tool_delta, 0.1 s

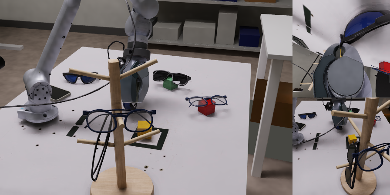R -34 539 983, -6 81 -58, 84 35 40, 9. Camera 594, 0 48 88, 100 0 0

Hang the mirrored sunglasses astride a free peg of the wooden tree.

R485490473499500500491
